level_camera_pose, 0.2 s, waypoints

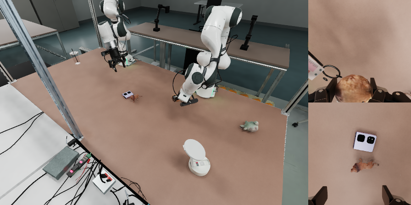R -273 609 1089, 24 95 -18, 62 -1 78, 89. L 181 749 880, -18 86 49, -94 0 -34, 57. Camera 892, 0 66 75, 100 0 0
R432652522524595482562499578089 L545687470482586549406500466057

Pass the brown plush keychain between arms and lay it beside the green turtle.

R432652522524595481562500578089 L556687468487587548404500473016
